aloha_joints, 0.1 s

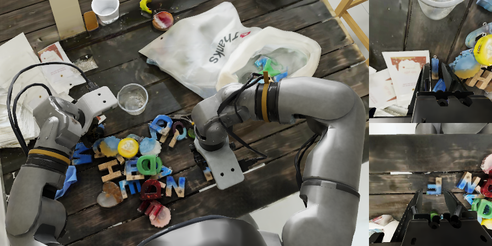R joints -79 -52 91 -5 -4 -38 70, 185 -97 42, -25 -1 -97, -2 100 -1, 41. L joints -67 36 -58 34 -3 43 -68, 353 116 12, 7 -23 -97, -95 -30 0, 22. Camera 84 4 701, 30 -11 -95, -34 -94 0
[-1.167, 0.624, -1.010, 0.595, -0.047, 0.750, -1.190, 0.27, -1.385, -0.913, 1.585, -0.081, -0.066, -0.658, 1.225, 0.50]

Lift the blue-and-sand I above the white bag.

[-1.153, 0.616, -1.009, 0.609, -0.046, 0.737, -1.181, 0.27, -1.385, -0.913, 1.585, -0.081, -0.066, -0.658, 1.225, 0.50]
